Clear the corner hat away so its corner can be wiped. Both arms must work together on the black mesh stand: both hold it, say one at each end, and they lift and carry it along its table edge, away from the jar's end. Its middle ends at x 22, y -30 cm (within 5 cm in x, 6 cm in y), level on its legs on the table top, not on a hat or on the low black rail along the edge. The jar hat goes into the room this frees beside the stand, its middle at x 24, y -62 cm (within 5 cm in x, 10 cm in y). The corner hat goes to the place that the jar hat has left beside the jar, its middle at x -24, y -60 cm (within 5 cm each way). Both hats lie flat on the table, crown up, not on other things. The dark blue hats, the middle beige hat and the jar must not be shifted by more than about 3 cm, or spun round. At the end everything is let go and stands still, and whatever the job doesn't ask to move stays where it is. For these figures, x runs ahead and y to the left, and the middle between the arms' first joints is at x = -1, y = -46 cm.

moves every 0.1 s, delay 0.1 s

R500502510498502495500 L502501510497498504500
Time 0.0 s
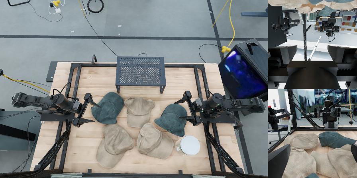C566 R559704312402500482482506598080 L453707307596502472528501596080

R501503520495504491500 L503501520493495507500
R501504528492505487500 L504503529489493510500
R501506532490506485500 L505504533488492512500
R501505533488507486495 L505503534487491512500
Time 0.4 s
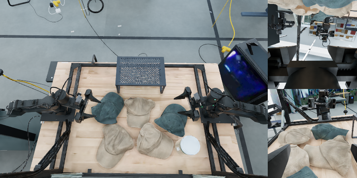C566 R559705321401512488490516598080 L454708316597509479519514597080

R501505532488507487495 L505503533486491511500
R501505531487507488495 L505504532485491511494
R502504530486507488500 L504503531485491510494
R502504529486508489500 L504502530486491509494
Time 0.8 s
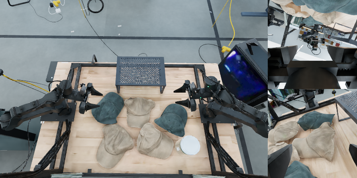C566 R559707334404529495505533594075 L456709329597521489503535594077

R501504529485508490500 L505503531485490509500
R501505529485508491500 L505502530485490508500
R501503528484509492500 L504503530484490507500
R501504527484509493495 L504503529484490506500
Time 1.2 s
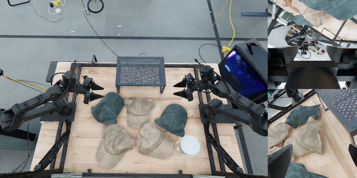C566 R559710346410543498522551583074 L458710342595532497485553583073

R501503527484509494495 L504503529484490506500
R501503527483509495500 L505502529485489505500
R500502526483509496500 L504502528484489505500
R500503526483510496500 L504502527484489505495
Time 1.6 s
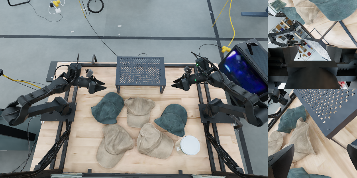C566 R560712357414550498537566566070 L460712353592540502469568566073

R501503525483510497500 L504502528484489504495
R501503524483510498500 L504502527484489503500
R500502524483510499500 L504502527483489502500
R500502526483510500500 L504502527483489502500
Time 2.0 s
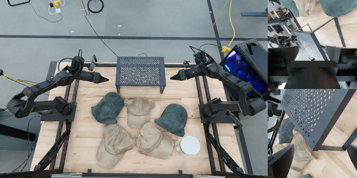C566 R560713367416554498548577542070 L461713364589546507456579543069

R501502524484510500500 L504502526484489502500
R501501515490506500500 L502502516490493501500
R500501512492505501500 L502502513492494501500
R500502512491505501500 L502502514491494501500
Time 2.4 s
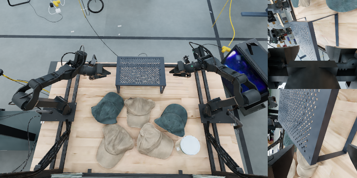C566 R560715375416554498552583521070 L462714373587549509450584522069

R500501513490506501500 L502501516491493500500
R500500509493504501500 L501501510493495500500
R500501507495504501500 L501501508495496500500
R500500507496503501500 L502500508496497500500
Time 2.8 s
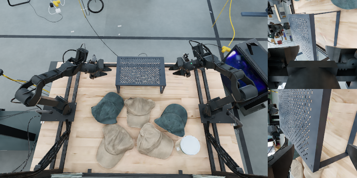C566 R560715379415553498552585508070 L463714378586550511449585509069

R500500506496503500500 L501501507496497500500
R500500505496502500500 L501500506496498500500
R500500505496502501500 L501501505496498500500
R500500505496502501500 L501500506497497500500
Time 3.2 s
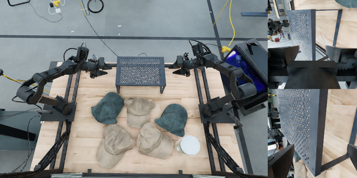C566 R560716382415552498552585502070 L463715380585551511448586502069

R500500504497502501500 L501501505497497500500
R500500503498502500500 L500501504497498500500
L500500502
hold
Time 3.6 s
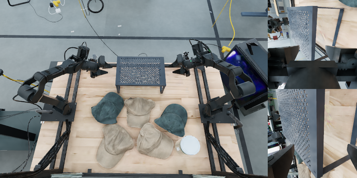C566 R560716383414552499552586497070 L464715382585551512448586497069

hold
hold
R490502501 L509504501
R480506501 L519507503
R475510501 L524511504
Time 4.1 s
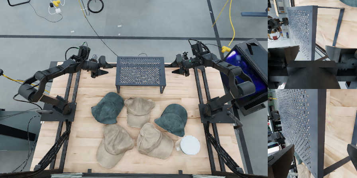C566 R557716383414552499552586497070 L466716382585552511448586497069

R474513500 L525512505
R475514500 L524513504
R479513499 L520512503
R488508500 L513508501
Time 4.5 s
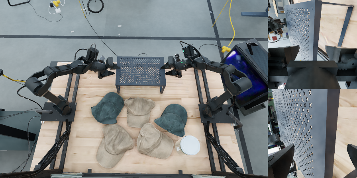C566 R547721383415552499552585497070 L475721384585552511448585497069

R496504500500500500460 L505503501500500500460
R500501500500500500460 L501500501501500500460
R500500499500500500460 L500500501501500500460
R500500498499500500462 L499501501500500500464
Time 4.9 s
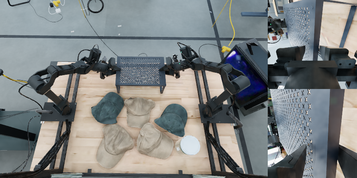C566 R545723384415552499552585497035 L478722384585552512448585497033

R500500500500500500468 L500499500500500500472
R500500500500500500468 L500499500500500500472
R500501499499500500468 L500499500501500500472
R500493500 L500492500
R500485499 L500485500
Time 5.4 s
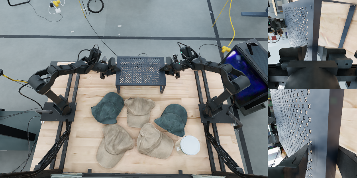C566 R545723384415552499552585497033 L477722384584552511448585497029

R500481500 L500480500
R500480500 L500479501
R500487500 L500486500
R500495500 L501493500
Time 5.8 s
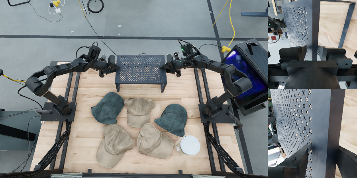C566 R545716383415552499552585495032 L477716384584553511447585496028

L500498501
L500498501
L500498501
L500498500
L500498500
hold
L500498500
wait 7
R499491499 L500490500
R499481500 L500481500
R489470499 L488470499
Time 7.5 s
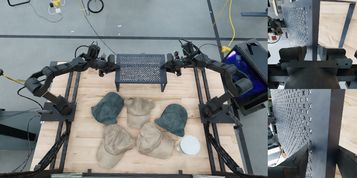C566 R545713383415552499552585496032 L477713384584553512447585497028

R478466497 L477466498
R469475497 L469476496
R466488497 L465488496
R467496497 L467497497
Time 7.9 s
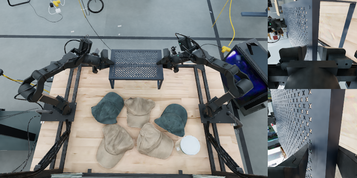C566 R536702383415552499552585496032 L468702383585552512448585497028

R466499497 L467499497
R465500497 L465500497
R466502498 L466501496
R466501498 L466501496
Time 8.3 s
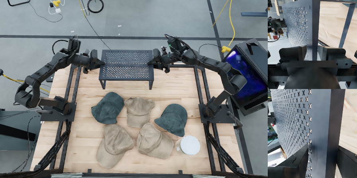C566 R522702381415552499552585496032 L454701382585552512448585497028

R465500497500499500490 L465500496
R466501497 L466500496
R467504498 L466501497
R465504497 L465502497500499500490
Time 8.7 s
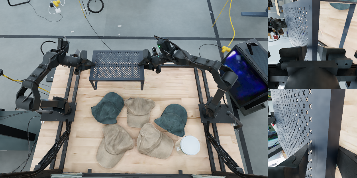C566 R508702380415552499552585497032 L440701380585551512449586497028

R466505496 L467503496
R470514497 L470511497
R471522498 L472520498
R475524497 L476521498
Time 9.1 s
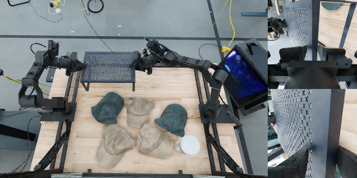C566 R495705379415552499552585498032 L427704379585551513449586497028

R486530498 L487526498
R494536499 L495532499
R498531499 L499527500
R499524499 L500519501
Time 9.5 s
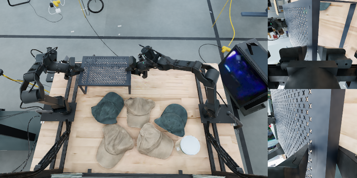C566 R490716379415552499552585498032 L422715378585551513449586497028

R500522499 L501517501
R501519499 L501514500
R500515499 L500510500
R500509499 L500504500
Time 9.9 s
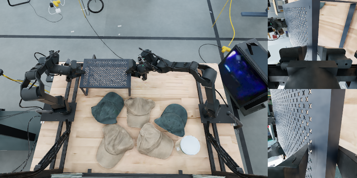C566 R490722379414552499552586498032 L422722379585551513449586498028

R501507498 L500502499
R501506498499500498536 L501501499498500499540
R501506499499500499536 L501501499499500499540
R500506498499500499532 L501500499499500499536
